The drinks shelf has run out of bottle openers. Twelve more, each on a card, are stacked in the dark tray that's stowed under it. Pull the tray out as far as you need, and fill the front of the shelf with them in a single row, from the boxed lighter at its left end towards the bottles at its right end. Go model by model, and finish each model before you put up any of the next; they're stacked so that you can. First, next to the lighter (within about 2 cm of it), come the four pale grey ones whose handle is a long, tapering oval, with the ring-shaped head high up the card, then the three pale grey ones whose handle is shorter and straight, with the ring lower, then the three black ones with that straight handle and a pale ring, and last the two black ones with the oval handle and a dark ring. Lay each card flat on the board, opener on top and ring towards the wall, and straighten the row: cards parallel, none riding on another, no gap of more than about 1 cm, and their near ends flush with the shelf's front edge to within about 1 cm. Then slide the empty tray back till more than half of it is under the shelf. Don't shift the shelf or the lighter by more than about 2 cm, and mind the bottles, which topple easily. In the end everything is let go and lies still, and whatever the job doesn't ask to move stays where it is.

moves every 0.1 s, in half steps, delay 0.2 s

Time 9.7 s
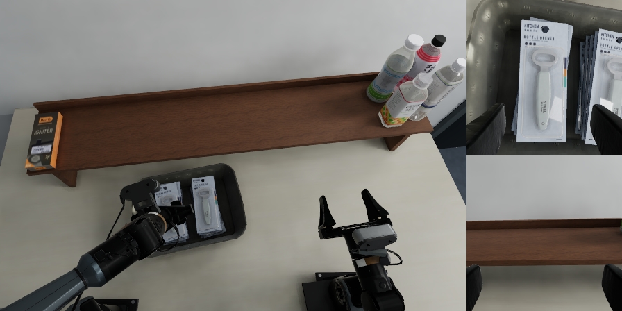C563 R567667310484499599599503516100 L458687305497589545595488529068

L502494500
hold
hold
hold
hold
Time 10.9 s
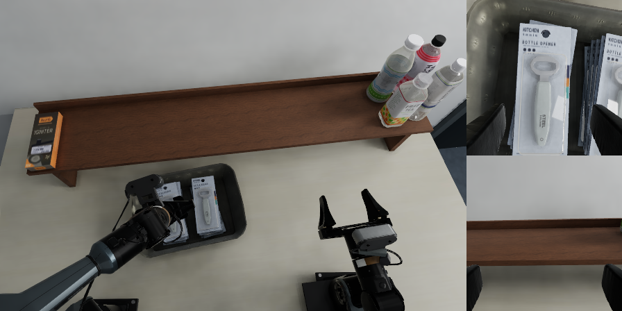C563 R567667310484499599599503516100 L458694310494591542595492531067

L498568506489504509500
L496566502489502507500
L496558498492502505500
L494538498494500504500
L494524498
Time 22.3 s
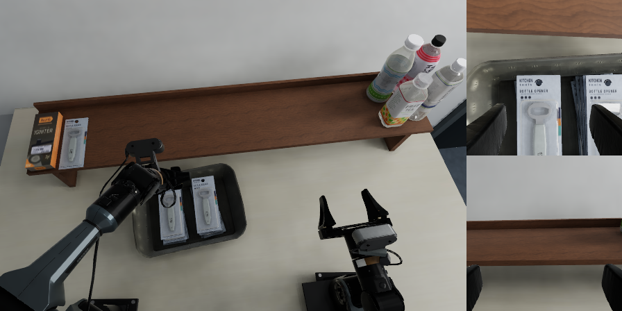C563 R567667310484499599599503516100 L458684326501591541599493513066

L567506463
L546504473
L546502475502496502500
L548498478
L550498478502496500500
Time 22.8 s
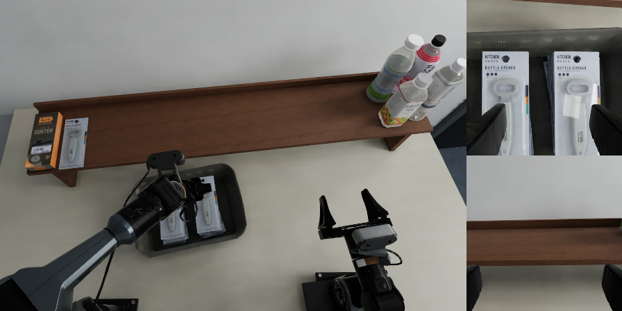C563 R567667310484499599599503516100 L470686320502591541599492513066

L541498483
L531496488
L525494490
L521492492
L517492493
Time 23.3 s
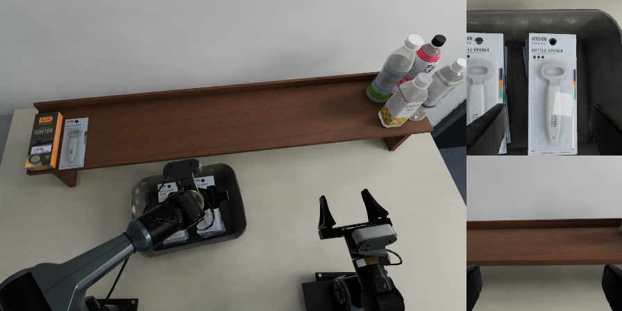C563 R567667310484499599599503516100 L479687315502591541599491514066

L512494495504498502500
L510494497
L510494497
L512494497
L508492499
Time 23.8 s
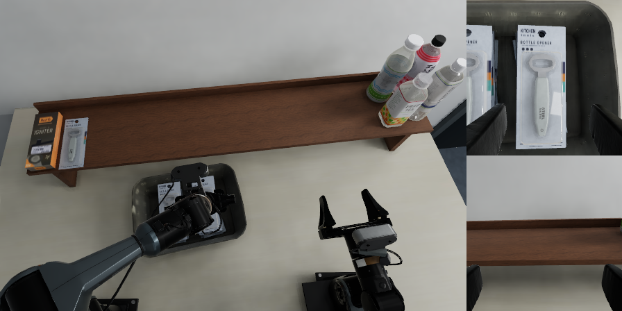C563 R567667310484499599599503516100 L483688313502591542599491514066

L502490500
L498490504
L498490504
L498490504
L498490504
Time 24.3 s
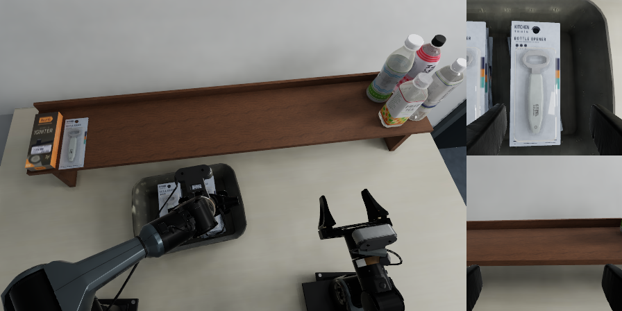C563 R567667310484499599599503516100 L485688313503591542599490514066

L498492502
L498496502
hold
hold
hold
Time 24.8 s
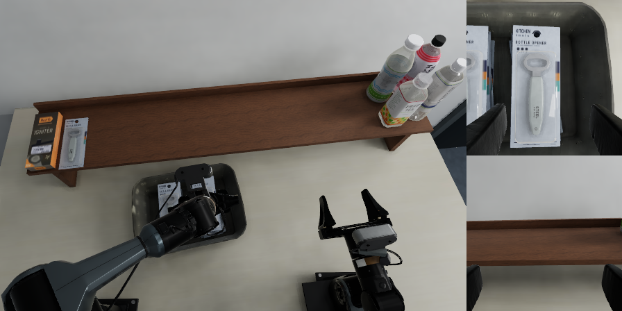C563 R567667310484499599599503516100 L485687313502590543599491515066

L497526512496498500500
L492554523494498504500
L492548519496498504500
L493560517494500504500
L492570519494500506500
L495578516493502508500
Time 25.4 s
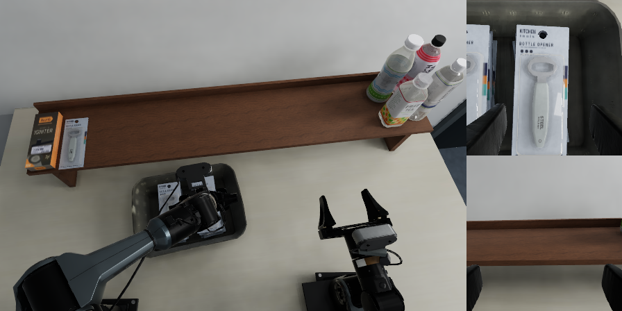C563 R567667310484499599599503516100 L484693316498591541598494517066

L493576510493502508500
L496558504494502504500
L498546502496500502500
L498528502
L496516500
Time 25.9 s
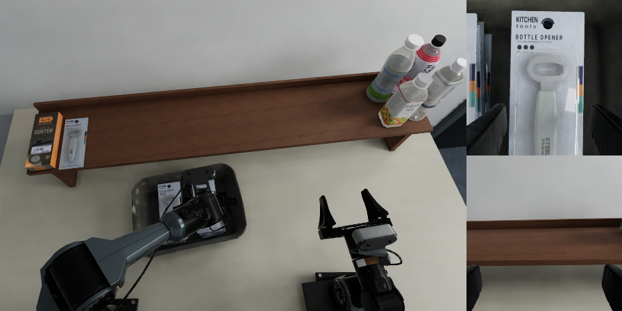C563 R567667310484499599599503516100 L483706318494593536599500516066

L496508500
L496506500
L496506500
L496506500
L496504500
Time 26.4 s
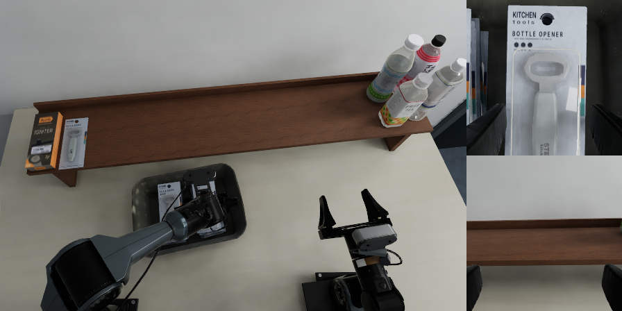C563 R567667310484499599599503516100 L484708318494593536599501516066

hold
hold
hold
L500500500500500500473
L500500500500500500473
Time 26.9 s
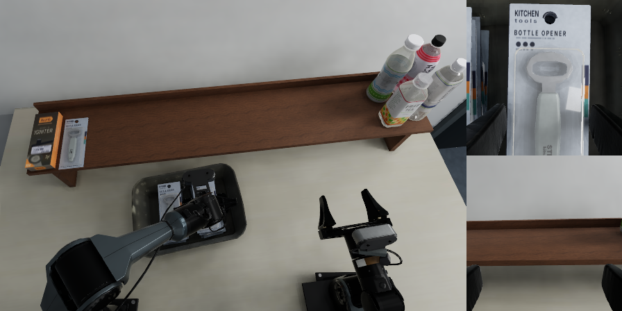C563 R567667310484499599599503516100 L483709318494593536599500516066

L498472498502500498486
L498444498502498496494
L498404498504498494494
L500374498504500494494
L481366507504500494504
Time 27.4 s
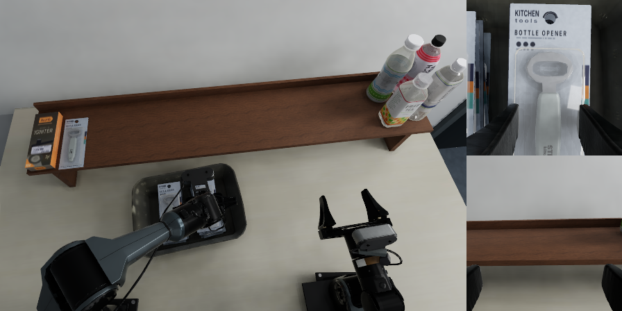C563 R567667310484499599599503516100 L483705318495593537599499517046

L461370515
L440410525500502498500
L431444533
L429466535500504500500
L429478537
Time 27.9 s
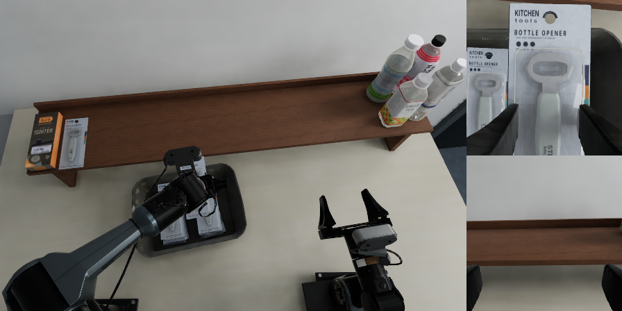C563 R567667310484499599599503516100 L476683322497592539598496518046

L429486539502506500500
L429492539502506500500
L454494527502506498500
L456492527502506498500
L449492532502506498500
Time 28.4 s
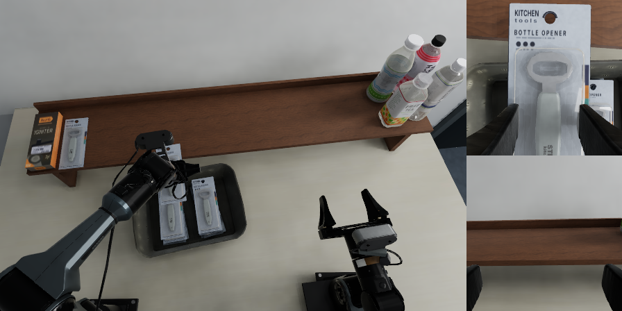C563 R567667310484499599599503516100 L460681330495592538598498517046

L437494539502506498500
L456492531
L458494531
L451496536504504498500
L438496545504504500500
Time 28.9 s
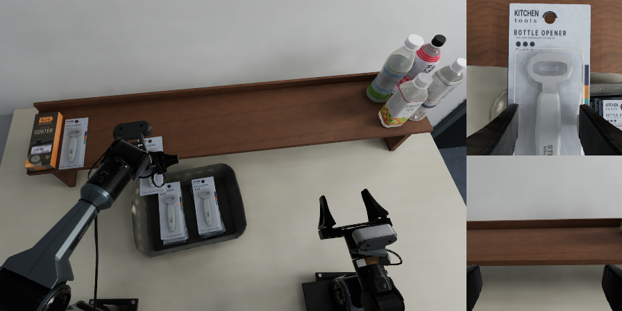C563 R567667310484499599599503516100 L447681336495592538599499516046

L457492537
L457492539504506500500
L451492542504506498500
L438492549504506498500
L457492537
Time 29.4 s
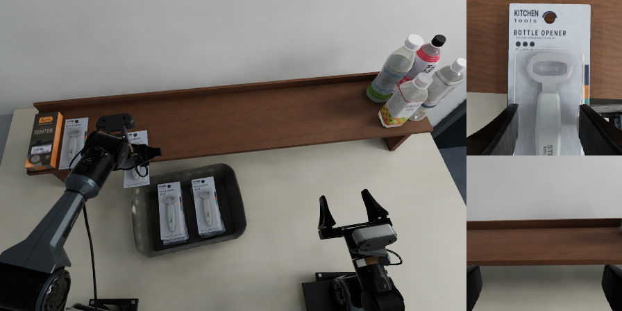C563 R567667310484499599599503516100 L435682342494592538599500516046

L455492537
L449492540504504500500
L436492547
L455492535
L462492531
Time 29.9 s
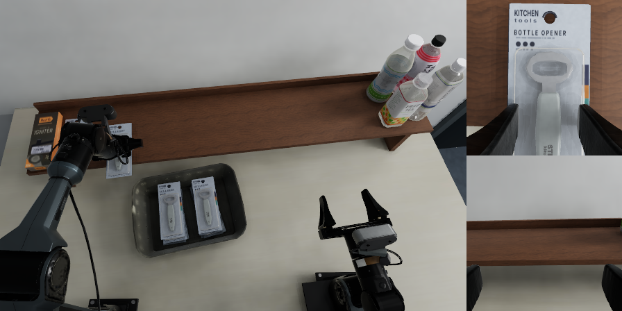C563 R567667310484499599599503516100 L422683349494592538599500515046

L465492531502504498500
L463492531
L466494525
L474492520500504500500
L489492515
